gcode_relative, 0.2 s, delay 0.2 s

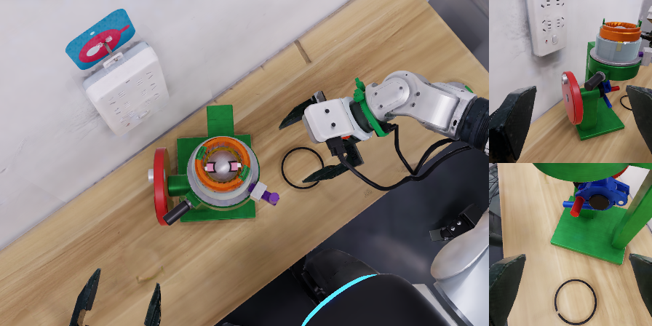R 248 -127 157, 19 79 -59, 97 -25 -3, 79. L 226 167 244, 62 -78 -5, -78 -62 0, 70. Camera 127 59 1050, 17 -12 -98, -60 -80 0

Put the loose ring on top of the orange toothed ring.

T1 G91 G1 X-3.5 Y-8.4 Z-23.4 A-1.9 B0.4 C-3.4 S79.8
T2 G91 G1 X0.0 Y0.0 Z0.0 A0.0 B0.0 C0.0 S70.1
